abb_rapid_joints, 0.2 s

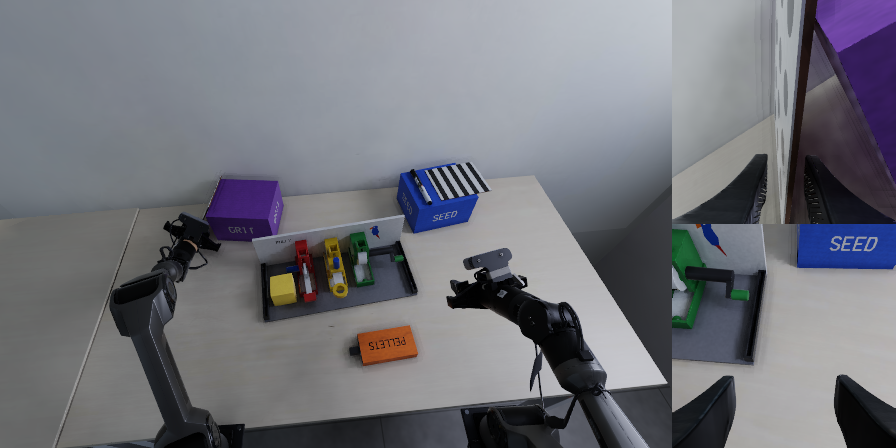R joints -1 53 -35 18 33 -24, 265 -268 206, 69 15 -70, 21 -98 -1, 58. L joints 18 140 -84 35 -35 10, 601 428 51, 94 -2 -33, -20 -83 -52, 23. Camera -77 17 874, 62 -1 -79, -6 -100 -3
T_ROB_R: MoveAbsJ [-0.6,53.5,-34.8,18.0,33.3,-24.4], vmax, fine, tool0;
T_ROB_R: g_MoveTo 58.0;
T_ROB_L: MoveAbsJ [18.3,140.5,-84.2,35.0,-35.3,9.8], vmax, fine, tool0;
T_ROB_L: g_MoveTo 23.0;

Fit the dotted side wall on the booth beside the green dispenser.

T_ROB_R: g_MoveTo 58.9;
T_ROB_L: MoveAbsJ [18.1,141.6,-86.3,35.6,-34.2,8.5], vmax, fine, tool0;
T_ROB_L: g_MoveTo 24.4;
